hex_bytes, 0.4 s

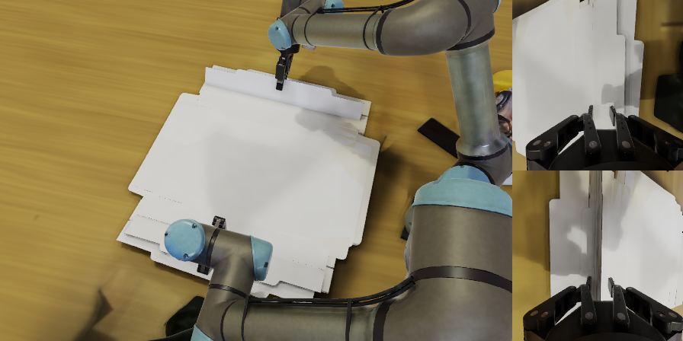R 84 998 960, -13 91 -40, -27 -42 -87, 38. L -94 990 393, 11 94 32, -29 34 -90, 37. Camera 1070, 0 85 53, 100 0 0

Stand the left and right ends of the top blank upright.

7FD7FC7F88057F87FC72E80887E7C38017EC806000
